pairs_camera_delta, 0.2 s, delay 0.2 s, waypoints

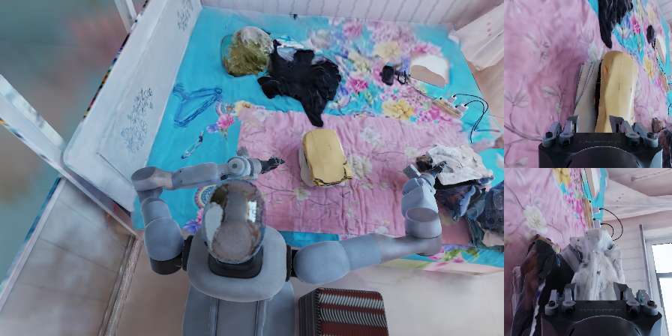R 884 -13 1279, 73 -35 59, 35 -55 -76, 54. L 128 -17 1244, 62 -7 78, 67 -47 -57, 46. Camera 1273, 2 -51 -86

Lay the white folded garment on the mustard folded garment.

R: position x=-15 y=-14 z=-9 rotation rx=+0.2 ry=-0.1 rz=+0.0 grip=-40 | L: position x=+1 y=+0 z=+0 rotation rx=-0.2 ry=-0.1 rz=+0.0 grip=+1
